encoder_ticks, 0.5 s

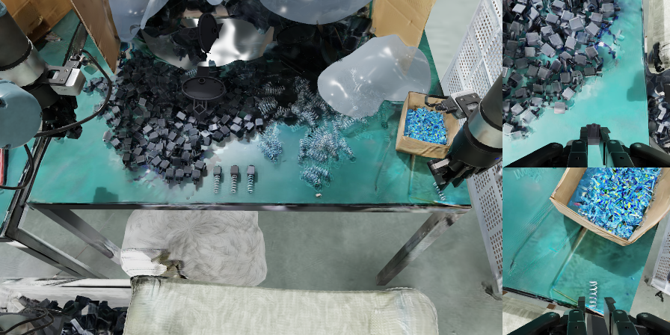R joints 93 -93 139 -136 -90 -192, 342 -326 54, -1 0 -100, 26 -97 0, 24. L joints 63 -94 127 -124 -88 -112, 420 422 122, 2 4 -100, -100 8 -2, 16. Camera -1 -10 716, 49 9 -87, 5 -100 -7
3101,988,3631,504,1024,-141,24,2765,977,3498,642,1051,771,16

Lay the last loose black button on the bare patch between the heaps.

3101,988,3631,504,1025,-141,24,2460,1111,3486,489,1277,936,0
